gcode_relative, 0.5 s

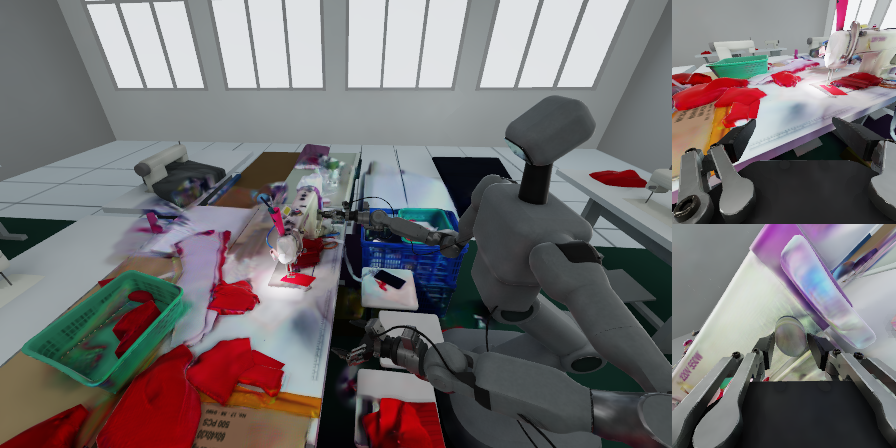R 709 -429 103, 100 0 0, 0 -71 -71, 47. L 543 277 110, 86 -40 -32, -42 -91 0, 100. Camera 491 794 815, 10 -84 -53, -99 -11 -1

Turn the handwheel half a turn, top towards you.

T1 G91 G1 X-10.7 Y-1.7 Z3.5 A0.4 B-0.1 C-0.1 S58.5
T2 G91 G1 X0.0 Y0.0 Z0.0 A0.0 B0.0 C0.0 S100.4
